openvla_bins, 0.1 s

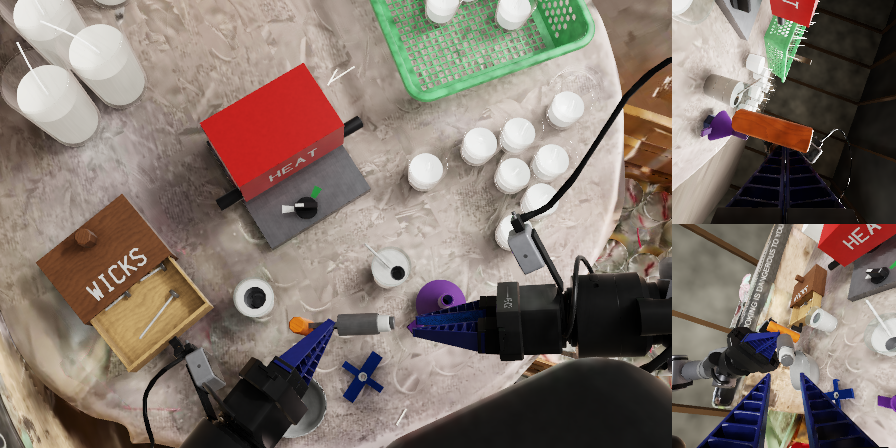R 96 112 875, -98 2 22, 20 -28 94, 31. L -11 117 886, 57 -76 30, -19 -48 -85, 3. Camera 1044, 0 -20 -98

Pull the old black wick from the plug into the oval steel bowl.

126 127 129 126 127 127 74 128 128 128 128 128 128 0
